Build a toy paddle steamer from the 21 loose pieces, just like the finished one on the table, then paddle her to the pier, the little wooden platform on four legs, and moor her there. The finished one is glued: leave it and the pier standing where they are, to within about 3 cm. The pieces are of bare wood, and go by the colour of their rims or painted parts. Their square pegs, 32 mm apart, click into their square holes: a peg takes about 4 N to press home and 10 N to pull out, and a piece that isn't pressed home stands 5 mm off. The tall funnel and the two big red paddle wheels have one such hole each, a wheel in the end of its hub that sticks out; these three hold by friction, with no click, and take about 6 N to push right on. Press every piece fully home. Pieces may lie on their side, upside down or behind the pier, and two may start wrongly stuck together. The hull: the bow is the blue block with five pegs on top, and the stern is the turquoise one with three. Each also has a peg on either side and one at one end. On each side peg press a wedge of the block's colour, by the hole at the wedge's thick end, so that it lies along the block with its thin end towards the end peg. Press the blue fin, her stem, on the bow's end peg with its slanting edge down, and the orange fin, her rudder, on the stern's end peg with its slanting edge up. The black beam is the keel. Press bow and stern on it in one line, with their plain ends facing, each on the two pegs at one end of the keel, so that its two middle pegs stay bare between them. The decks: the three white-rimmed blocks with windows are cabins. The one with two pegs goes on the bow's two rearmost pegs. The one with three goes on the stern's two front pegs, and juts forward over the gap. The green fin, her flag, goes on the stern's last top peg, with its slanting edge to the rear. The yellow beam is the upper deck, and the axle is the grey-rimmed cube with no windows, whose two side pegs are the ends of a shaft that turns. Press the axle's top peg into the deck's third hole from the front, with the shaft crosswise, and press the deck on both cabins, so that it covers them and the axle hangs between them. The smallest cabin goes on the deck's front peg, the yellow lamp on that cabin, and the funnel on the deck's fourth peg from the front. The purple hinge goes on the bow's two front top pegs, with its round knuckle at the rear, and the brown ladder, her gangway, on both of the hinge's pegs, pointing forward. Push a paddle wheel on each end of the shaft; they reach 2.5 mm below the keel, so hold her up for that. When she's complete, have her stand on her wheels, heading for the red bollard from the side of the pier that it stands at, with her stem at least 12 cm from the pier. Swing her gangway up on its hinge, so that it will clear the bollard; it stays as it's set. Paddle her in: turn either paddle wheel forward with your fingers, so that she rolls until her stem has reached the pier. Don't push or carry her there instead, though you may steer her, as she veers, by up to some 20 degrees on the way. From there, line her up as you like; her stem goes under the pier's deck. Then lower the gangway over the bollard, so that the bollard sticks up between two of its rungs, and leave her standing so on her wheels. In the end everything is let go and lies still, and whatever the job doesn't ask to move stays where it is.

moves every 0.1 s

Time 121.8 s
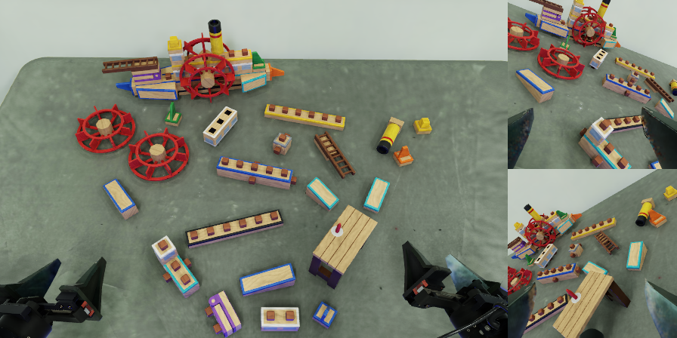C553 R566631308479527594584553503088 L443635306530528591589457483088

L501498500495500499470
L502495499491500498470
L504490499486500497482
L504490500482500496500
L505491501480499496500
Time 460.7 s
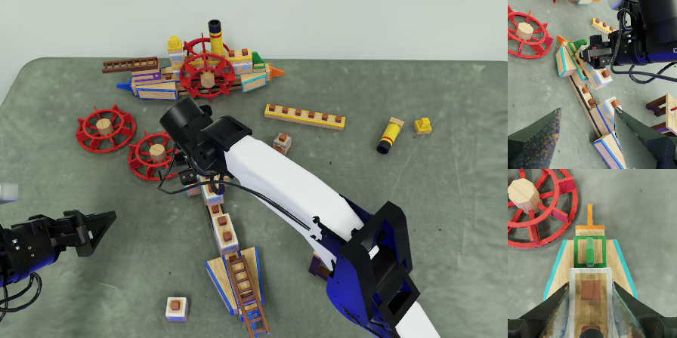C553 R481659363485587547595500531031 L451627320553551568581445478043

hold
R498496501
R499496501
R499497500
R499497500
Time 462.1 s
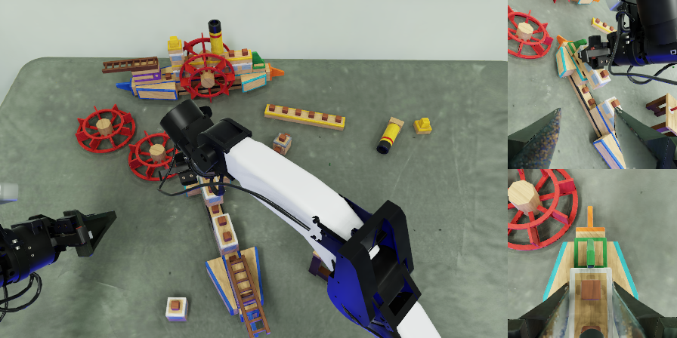C553 R481660364484586548595500531031 L451627320553551568581445478043

R500506500
R500503500
hold
hold
hold
R501508498499500499490
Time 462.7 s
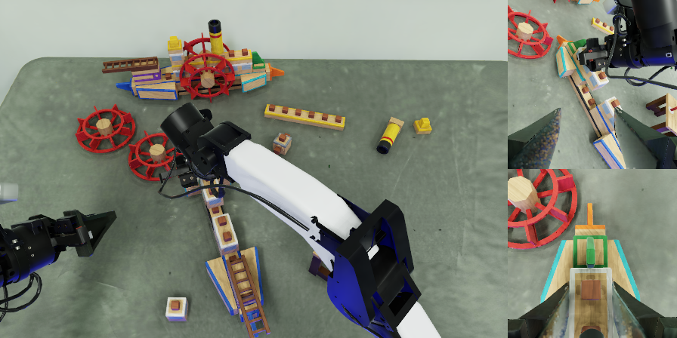C553 R481661364484586548595500531031 L451627320553551568581445478043

R502515496498499497490
R504516495497500497490
R505519494496501498490
R505520493494500498490
R505521493493499497490
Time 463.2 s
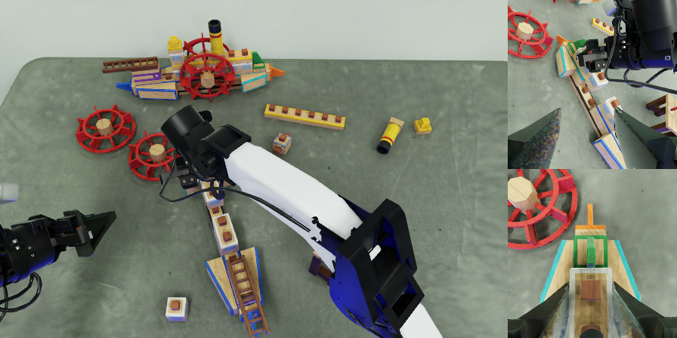C553 R481662364484585550595500531031 L451627320553551568581445478043

R506521492493499496490
R505520493494500496490
R505520493495500496490
R505520493495500497490
R505520492495500497490
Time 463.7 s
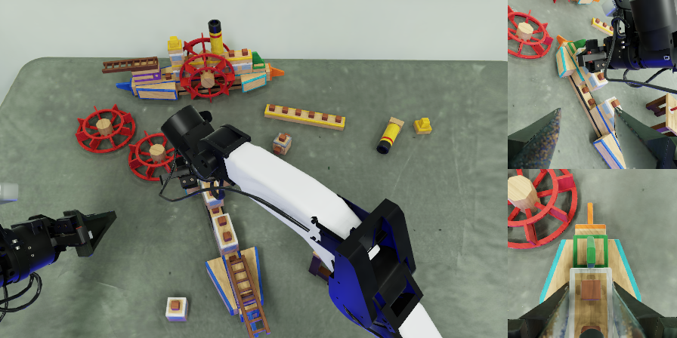C553 R481662364484586549595499531031 L451627320553551568581445478043

R505518493495500497490
R501504498498500499490
R498490502501500502490
R499496501
R500502500499500500490
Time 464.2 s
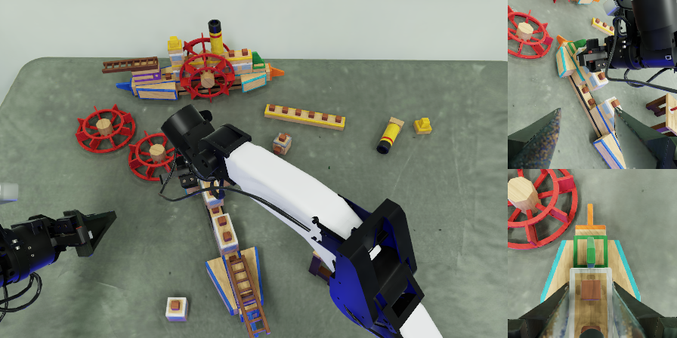C553 R481662364484585549595500531031 L451627320553551568581445478043

R500502500
hold
hold
hold
hold
hold
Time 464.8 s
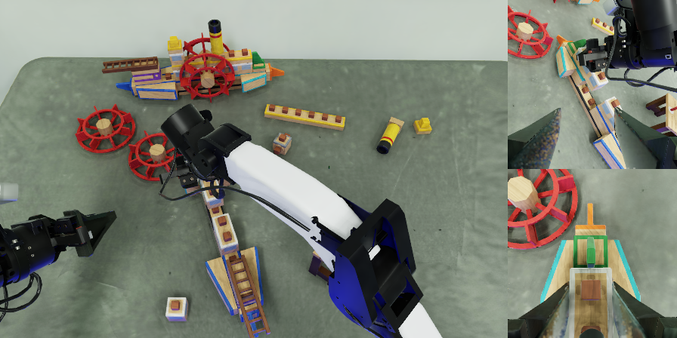C553 R481662364484586549595500531031 L451627320553551568581445478043

hold
R501509497499500497490
R503517494497499494490
R503516494498500495490
R504514494499500498490
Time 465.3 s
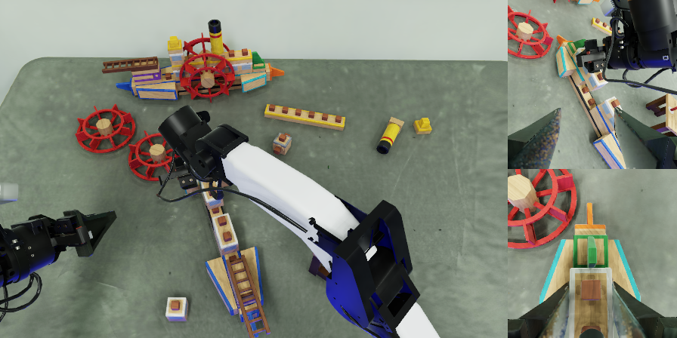C553 R481662364486585550595498531031 L451627320553551568581445478043

R504514495498501500490
R504512495496502502490
R504512495494500501490
R504512495493498501490
R504512495493499498490
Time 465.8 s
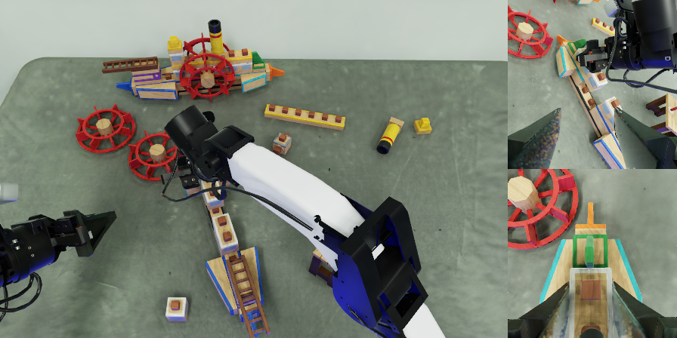C553 R481662364482585549595502531031 L451627320553551568581445478043

R503513495494500496490
R503513495496501494490
R503513495498502493490
R504515493498501494490
R505517492498499497490
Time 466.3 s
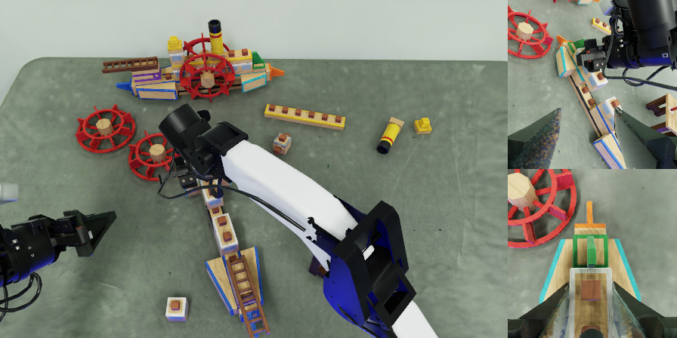C553 R481662364486586548595498531031 L451627320553551568581445478043

R505517493497500499490
R505516493496500498490
R505514493495500497490
R505514493495500497490
R501501498499500500490
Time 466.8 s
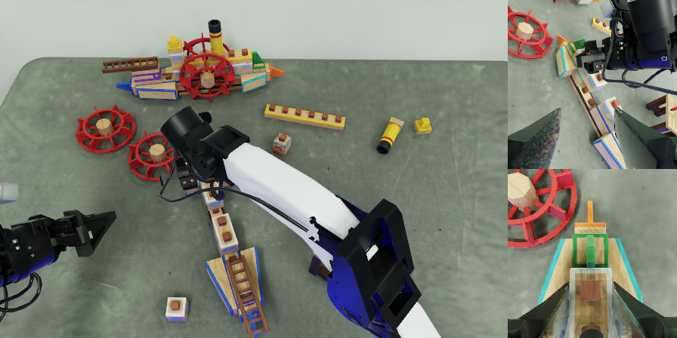C553 R481663364485586549595499531031 L451627320553551568581445478043

R498488503502500502490
R498492502
R499496501501500501490
R499496500
R499496500
R499496500
R499496500
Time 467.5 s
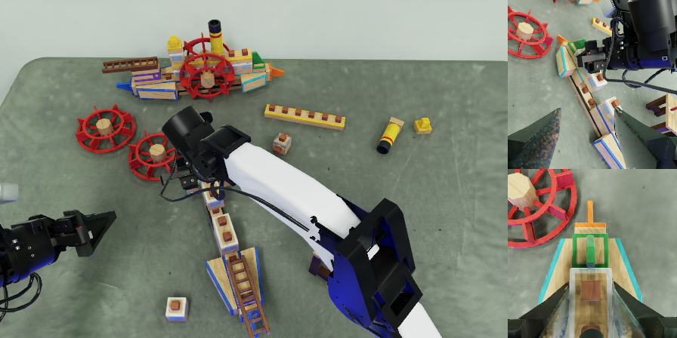C553 R481663364484586549595500531031 L451627320553551568581445478043

R499496500
R499496500
R499496501
R499496500
R499496500
R499497500
R499497500
R499497500
R500497500
R500497500
R499498501
R499498501
R500498501
R500498501
R499498501
R499498501
R500498501
R499498501
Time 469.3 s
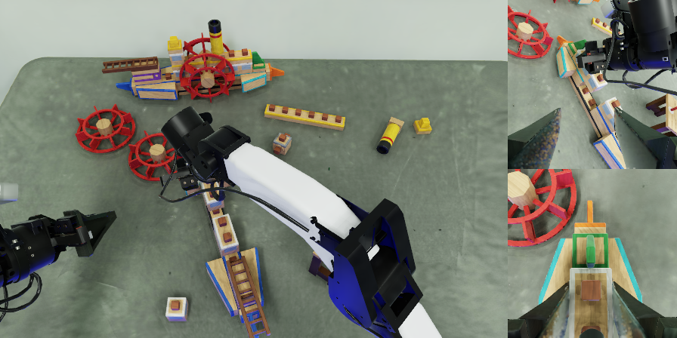C553 R481663363485586549595499531031 L451627320553551568581445478043

R499498501
R499498501500500500515
R499499501500500500515
R499500502501500500513
R501505500
R502505499
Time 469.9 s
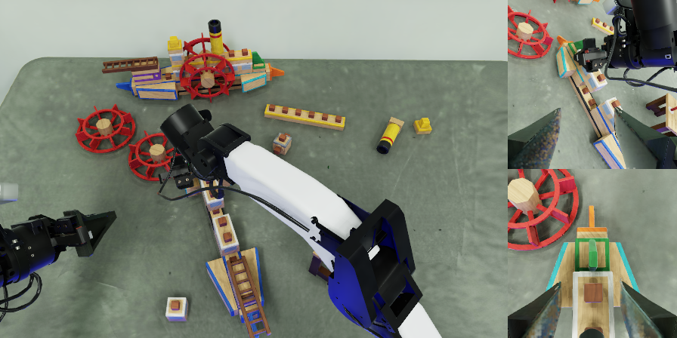C553 R481662364484586549595500531045 L451627320553551568581445478043

R501503500
hold
R503489494
R505478487
R513470492501503500500
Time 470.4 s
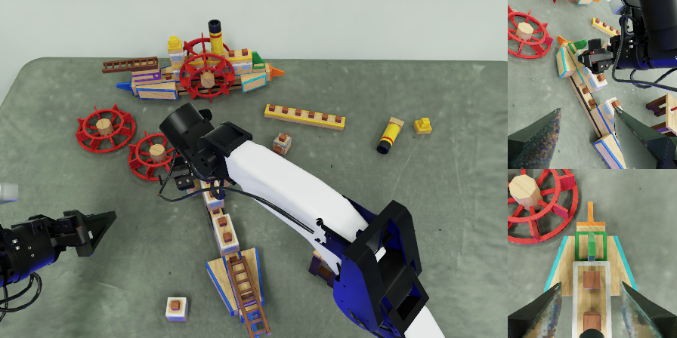C553 R482657361484585550595499531045 L451627320553551568581445478043

R520469500503506501500
R529483513504510500513
R533492522505512500513
R533497526506512500507
R531496526507511501500
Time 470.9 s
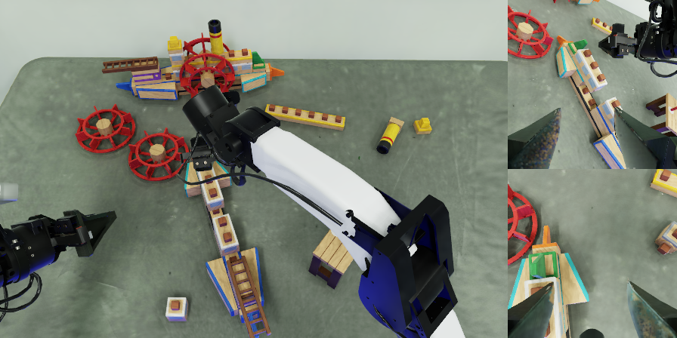C553 R493651367491582556598498518058 L451627320553551568581445478043

R530495526508511502500
R530496526507511502500
R531497525507511501500
R532497524507511501500
R533497523507511501500
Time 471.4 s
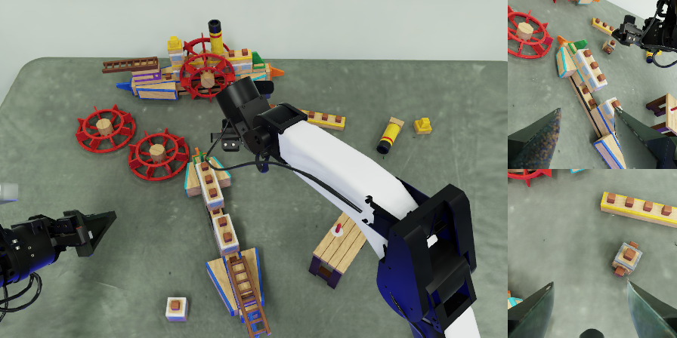C553 R507651377501576565600498501058 L451627320553551568581445478043

R534497523507511501500
R533498521507511500500
R531498520507510500500
R528499517506509501500
R526499516505508501500
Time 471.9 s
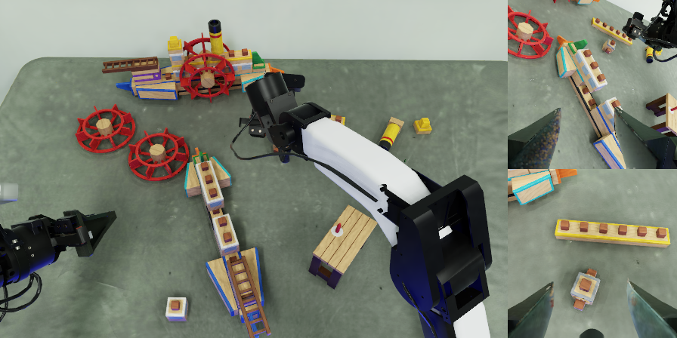C553 R523651387512569571599499484058 L451627320553551568581445478043

R522500514504506501500
R519502513504505500500
R515505512503504500500
R512507512502503500500
R507507508
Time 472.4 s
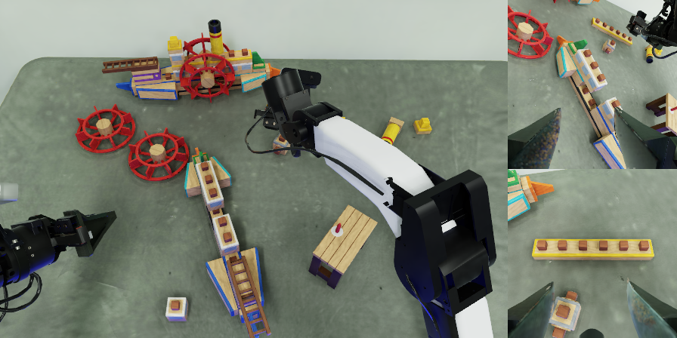C553 R530653392517566573597500478058 L451627320553551568581445478043

R504506508
R502504508
R503505507
R503505507
R501505507
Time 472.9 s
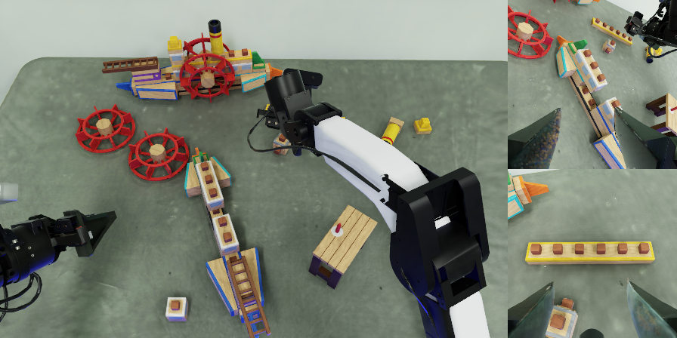C553 R531655395518566573597500477058 L451627320553551568581445478043

R501504506
R501505506
R502505507
R502504505
R501502503
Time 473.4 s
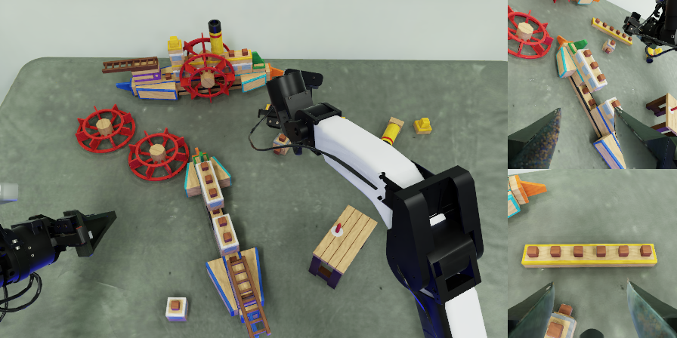C553 R532657397518566573597500477058 L451627320553551568581445478043

hold
hold
R500502501
R500502501
hold
hold
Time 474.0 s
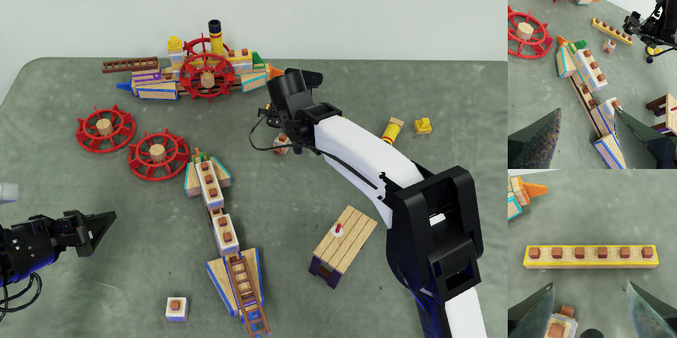C553 R532656397517566574597500477058 L451627320553551568581445478043

hold
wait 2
R502508507
R503515515
R505519519
R505518519499500499500
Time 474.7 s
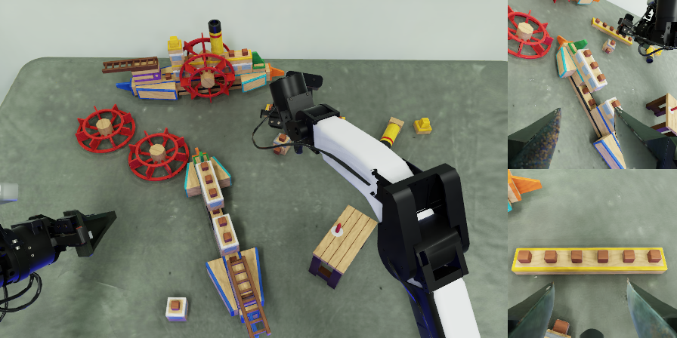C553 R533662401517566573597500477058 L451627320553551568581445478043

R503514518
R503513516
R503512513
R503511511
R502506506
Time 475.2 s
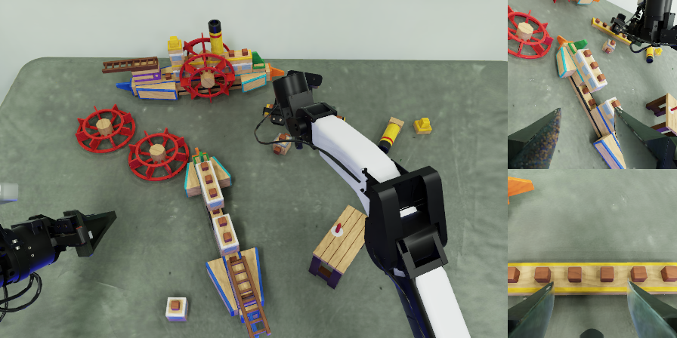C553 R535669410518566573597500477058 L451627320553551568581445478043

R501506505
R501505507
R501505505
R502506504
R501504504
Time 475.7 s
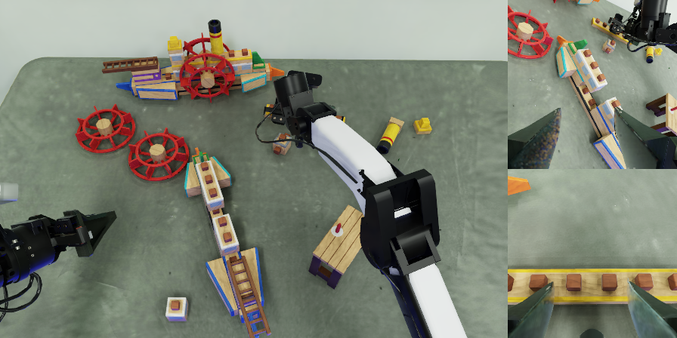C553 R535671413518566573597500477058 L451627320553551568581445478043

R501504504
R501505504
R501505504
R501504502
R501502500
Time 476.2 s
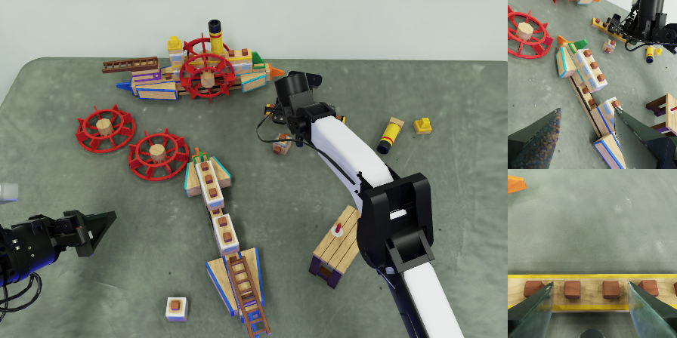C553 R536673414518566573597500477058 L451627320553551568581445478043

hold
hold
hold
R500500500500500500460
R500500500500500500460
R500500500500500500460
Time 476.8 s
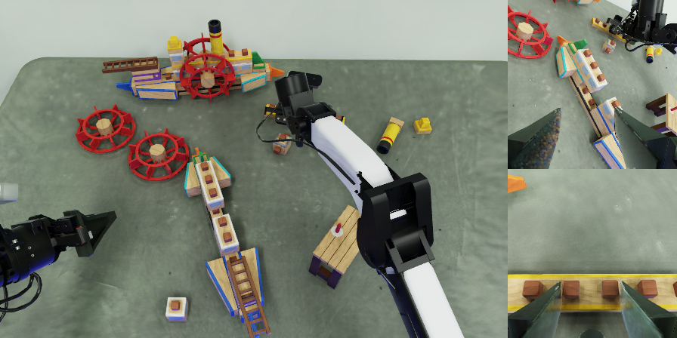C553 R536673414518566573597499477045 L451627320553551568581445478043

R500500500500500500460
R500500500500500500460
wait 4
R500488497
R501476494
R499463487500502501490
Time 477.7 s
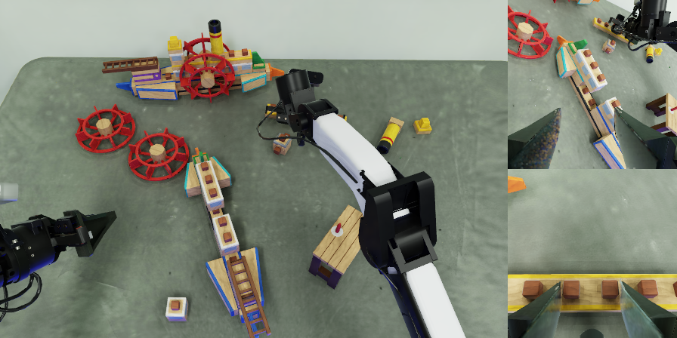C553 R537669413518567572597499477045 L451627320553551568581445478043

R496456482501504501490
R489464476500508501490
R485476472499510501490
R485486471498511501490
R487486473499512501490
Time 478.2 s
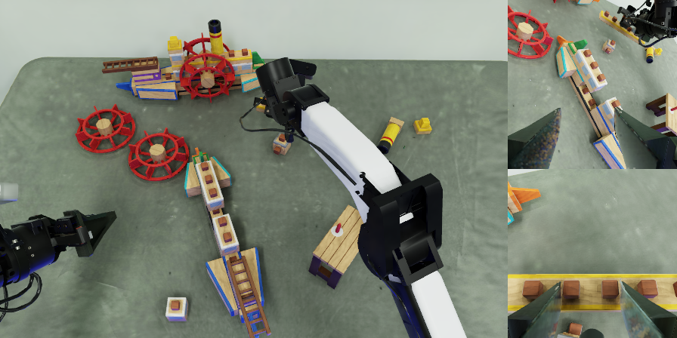C553 R531658403523569569595499468045 L451627320553551568581445478043

R491486477501512500490
R492487478502511499490
R494491480502510499490
R495491482503509499490
R497495487503507500490
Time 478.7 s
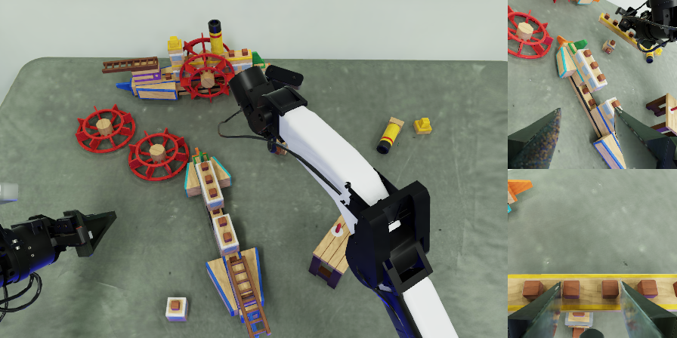C553 R525655392533569565589499455045 L451627320553551568581445478043

R498501491503506499490
R500505495502504499490
R502505498502502499490
R502503500
R501499501503501500490
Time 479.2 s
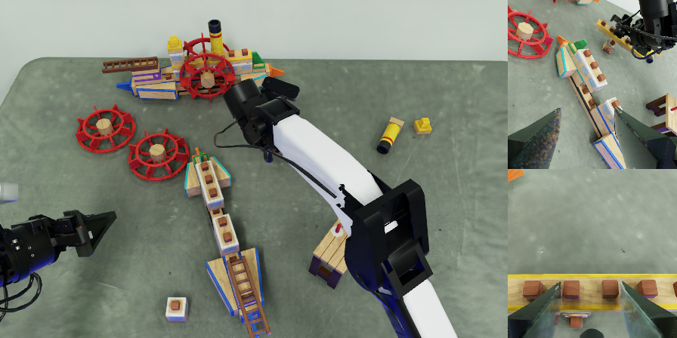C553 R525660390536568564588498452045 L451627320553551568581445478043

R502498501503502500490
R502498501
R502499501
R502501500
R502501500
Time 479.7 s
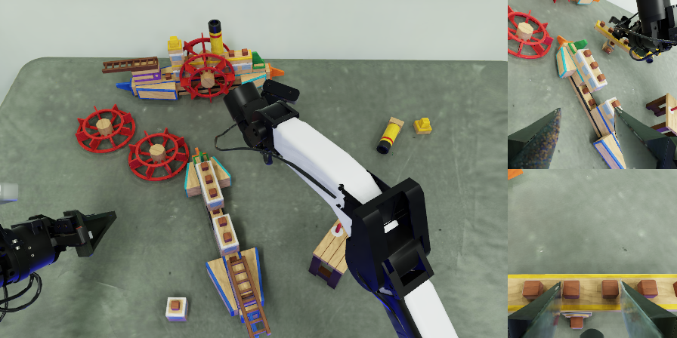C553 R525661390536568564588499452045 L451627320553551568581445478043

R502497500
R502495501
R502496500
R502495500
R502495500
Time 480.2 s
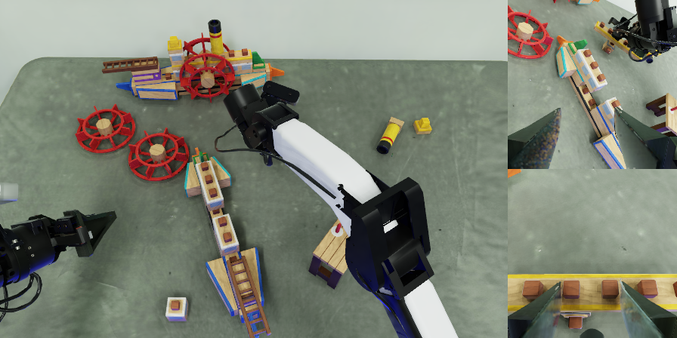C553 R525662390536568564587499451045 L451627320553551568581445478043

R501495501
R500496500
R500498500
hold
hold
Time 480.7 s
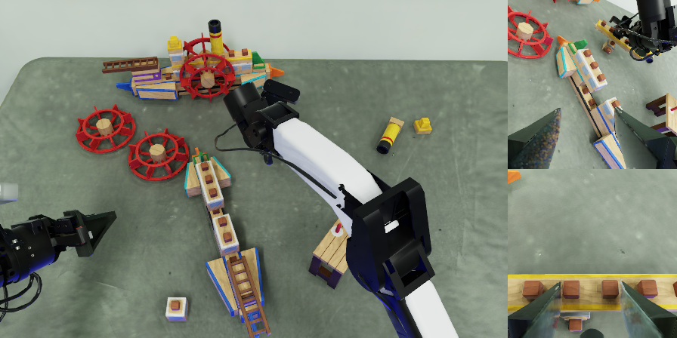C553 R525661390537567565587499451045 L451627320553551568581445478043

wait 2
R500503499
R499505499
R499506499
R499506500
R500507500
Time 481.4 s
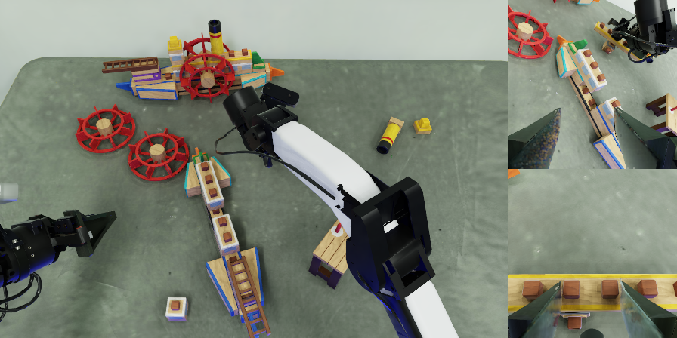C553 R525662390537567565587499451045 L451627320553551568581445478043

R500506501
R500505500
R500503500
R501503500
R501503500
R500503500
R500502500
R500502500
R500502500
R500502500
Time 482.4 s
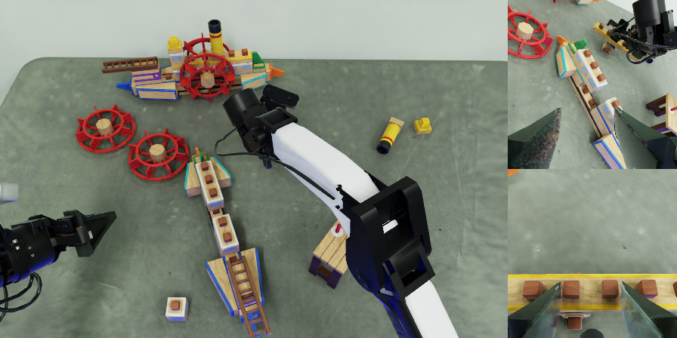C553 R525663390537567565587499451045 L451627320553551568581445478043

hold
hold
hold
R501508498498498500490
R501515497495497500490
R500514497495498501490
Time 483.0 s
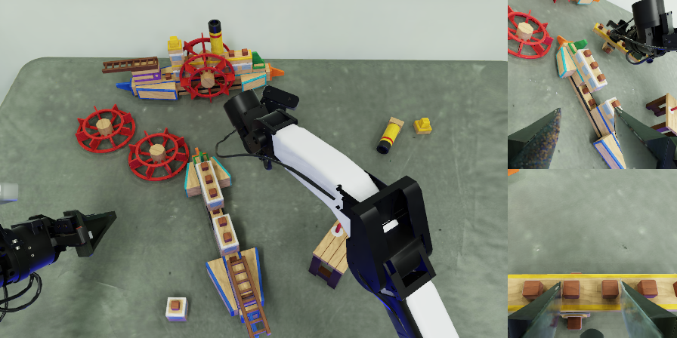C553 R525664390537567565587500451045 L451627320553551568581445478043

R500516495495499500490
R500518493495500498490
R501519493495499499490
R501519492495498500490
R501516493494497501490
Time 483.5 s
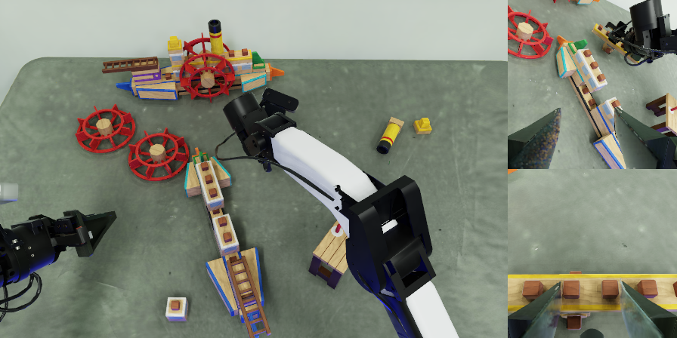C553 R525665390537566566587500450045 L451627320553551568581445478043

R501516494493498500490
R500516494492498499490
R500516493493498499490
R501516493493498500490
R501516494494498500490
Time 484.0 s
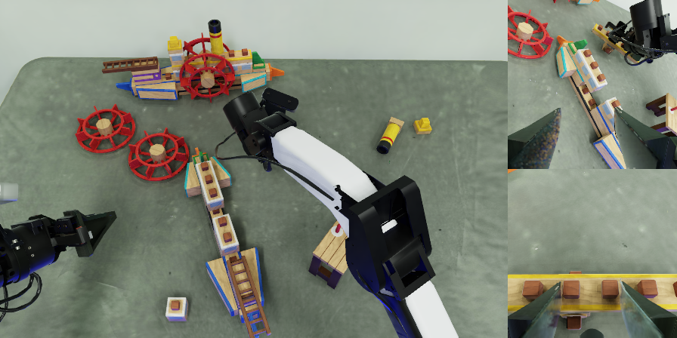C553 R525665390537566565587500451045 L451627320553551568581445478043

R500509496496498500490
R500503499498499501490
R499500500
R499498501499500501490
hold
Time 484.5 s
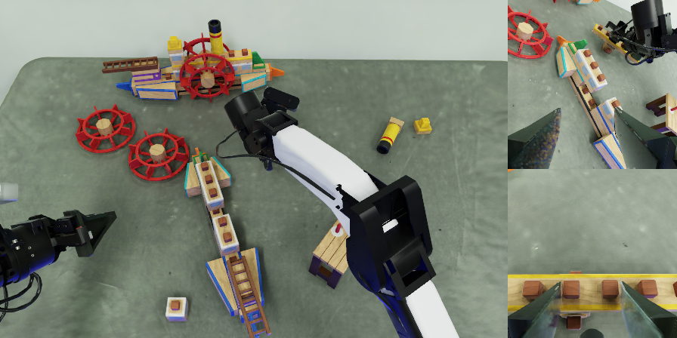C553 R525665390536567565587500451045 L451627320553551568581445478043

hold
hold
hold
hold
R499486501
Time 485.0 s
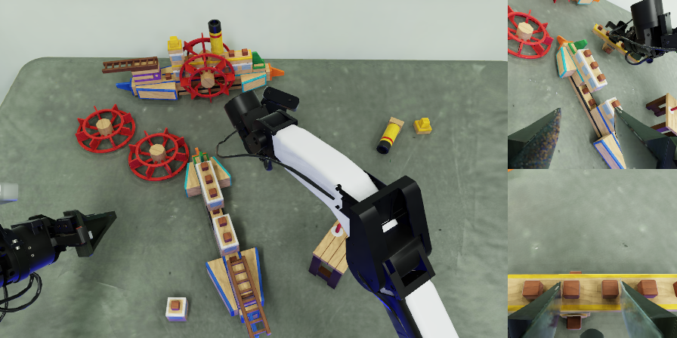C553 R525665390536567564587499451045 L451627320553551568581445478043

R498473502
R497462499498495499490
R497457497496491498490
R496465493493486497490
R496472492492484497490
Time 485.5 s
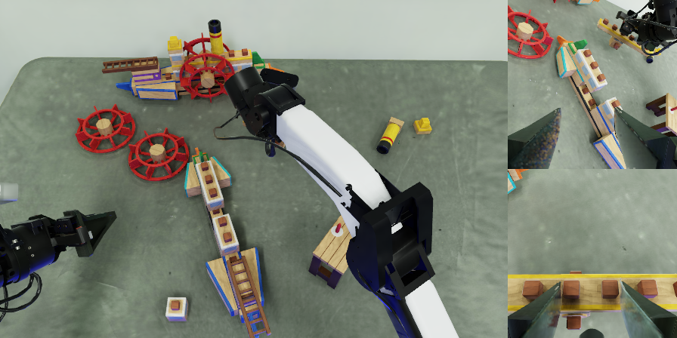C553 R523654387529575560593494464045 L451627320553551568581445478043

R495479492491482497490
R494479491492481497490
R493478491493481497490
R493477491494481498490
R493480490494481499490
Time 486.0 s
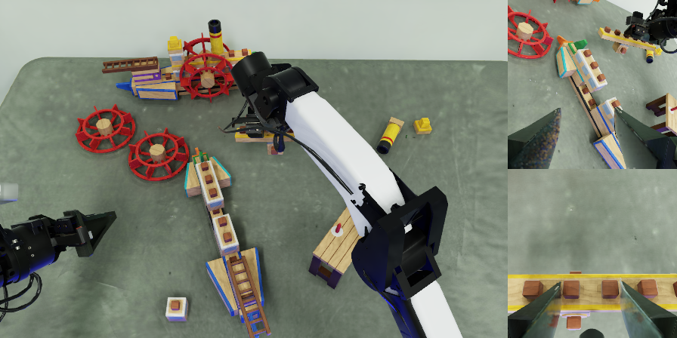C553 R519650381514585551599487495045 L451627320553551568581445478043

R494482489494480499490
R492479489496480500490
R492478489497480500490
R491480489497479501490
R491482488497479501490
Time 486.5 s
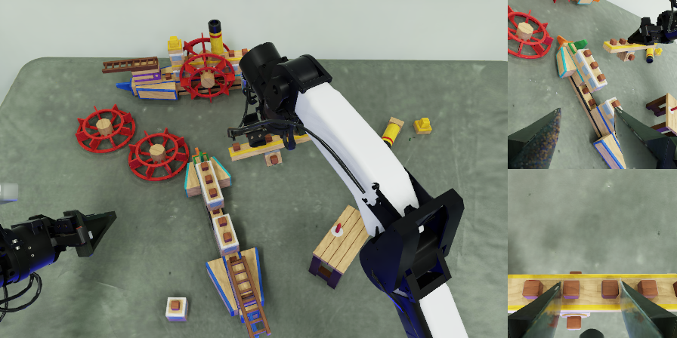C553 R516647374499591540595489528045 L451627320553551568581445478043

R491481488498479502490
R490480488498479503490
R489482488499478503490
R490485488499478503490
R489486488499478504490
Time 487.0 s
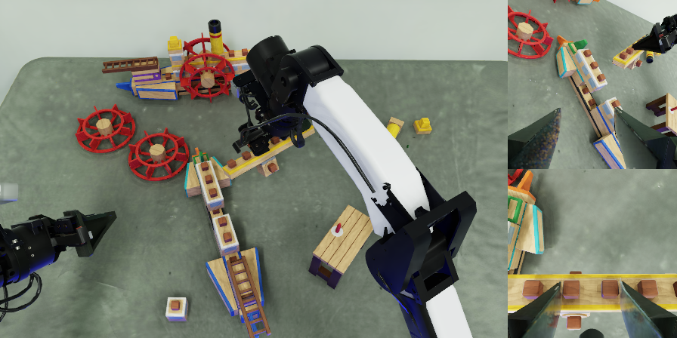C553 R511644366483594528581497558045 L451627320553551568581445478043

R488484488500478505490
R487484488501478506490
R487484487501478506490
R487484487502478507490
R487486487502478507490
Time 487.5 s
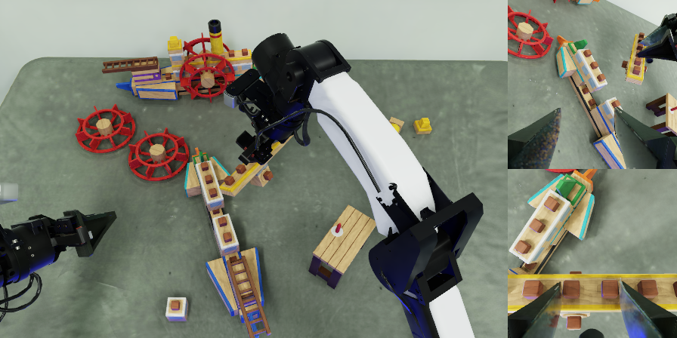C553 R506642359468593515557506582045 L451627320553551568581445478043

R486487488502478508490
R485486488503478509490
R485489489503479510490
R485490488503479510490
R485488489504479511490
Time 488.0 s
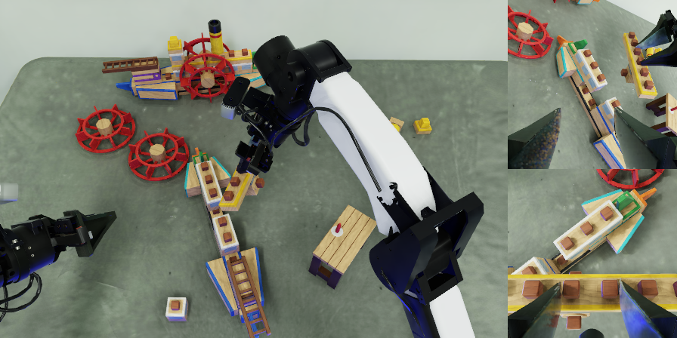C553 R500640353454589501527513595045 L451627320553551568581445478043

R485488488504479512490
R485489489505479513490
R485489489505479513490
R485488489506480514490
R485487489506481515490
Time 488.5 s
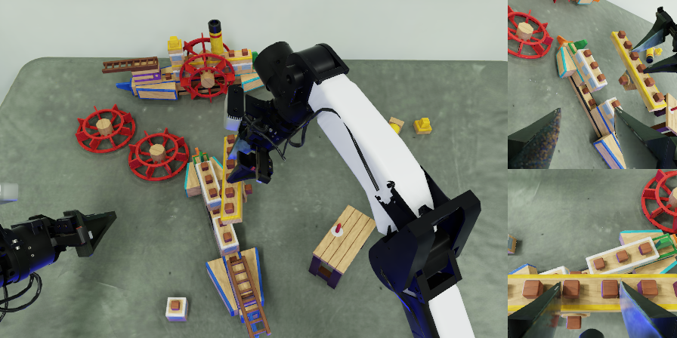C553 R494639347441580487495512599045 L451627320553551568581445478043

R485488490506481516490
R485486491507482517490
R486494493506484515490
R487499495506487514490
R490502499505492510490
